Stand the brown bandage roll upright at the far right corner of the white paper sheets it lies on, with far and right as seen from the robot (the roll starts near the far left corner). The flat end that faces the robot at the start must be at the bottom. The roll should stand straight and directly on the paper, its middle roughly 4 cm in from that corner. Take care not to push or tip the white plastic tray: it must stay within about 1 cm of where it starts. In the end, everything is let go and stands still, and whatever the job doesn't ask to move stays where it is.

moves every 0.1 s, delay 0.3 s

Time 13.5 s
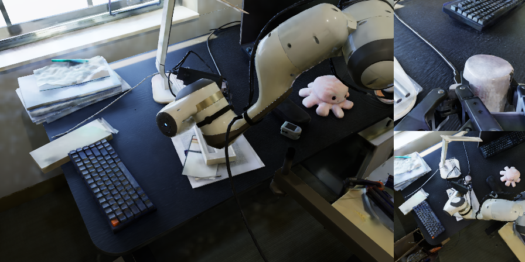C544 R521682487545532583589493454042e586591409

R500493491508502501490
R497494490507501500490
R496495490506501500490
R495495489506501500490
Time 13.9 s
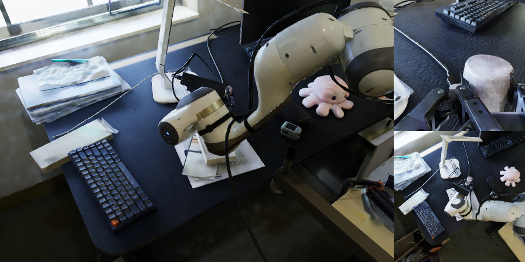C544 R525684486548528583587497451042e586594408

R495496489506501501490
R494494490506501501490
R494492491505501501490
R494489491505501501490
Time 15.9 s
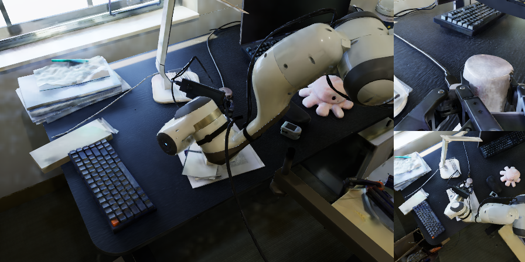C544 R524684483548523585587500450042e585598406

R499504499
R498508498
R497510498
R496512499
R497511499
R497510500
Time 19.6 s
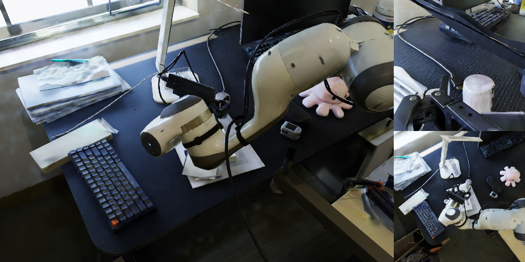C544 R516672471548523585587501451082e585597401

R502499499
hold
hold
hold
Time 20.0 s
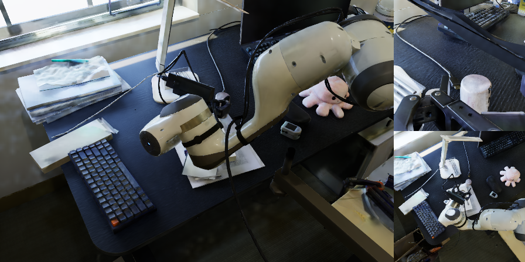C544 R516671470548523584587500450082e585596401

hold
hold
hold
hold
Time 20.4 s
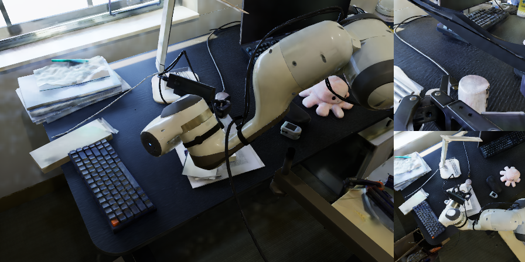C544 R516671470548523584587499450082e585596401

hold
hold
hold
hold
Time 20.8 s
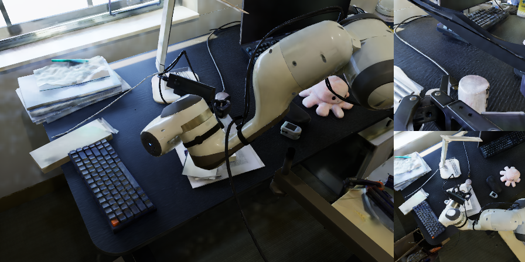C544 R516671470548523584587499450082e585596401

hold
hold
hold
hold
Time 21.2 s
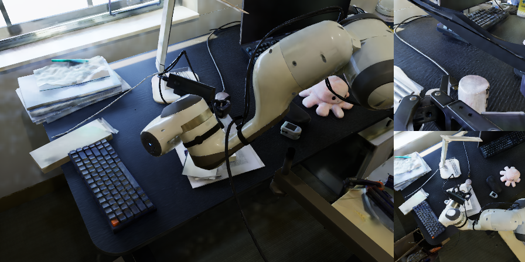C544 R516671470548523584587499450082e585596401

hold
hold
hold
hold
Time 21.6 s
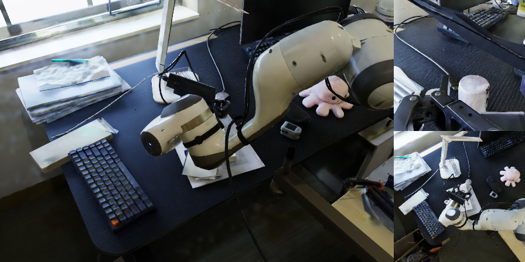C544 R516671470548523584587500450082e585596401

done
